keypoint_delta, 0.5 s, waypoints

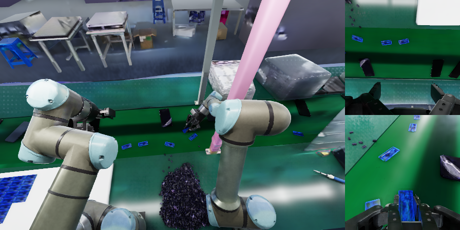R 89 909 626, -58 77 -27, -42 0 91, 28. L -314 512 417, -5 87 48, -100 0 -10, 87. Camera 939, -1 77 64, 100 2 0

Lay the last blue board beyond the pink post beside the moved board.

R500512499506500485493500514
